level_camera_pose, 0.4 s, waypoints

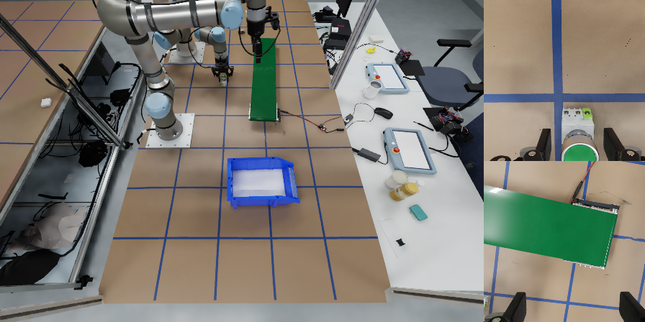R 64 628 910, 7 100 -3, 14 -4 -99, 87. L -131 947 1140, 0 100 0, -100 0 -1, 53. Camera 986, -1 88 48, 100 1 0
R516657477507600497514496401087 L467737535500600500400500499053

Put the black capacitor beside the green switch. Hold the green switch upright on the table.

L467724535500600500400500499087
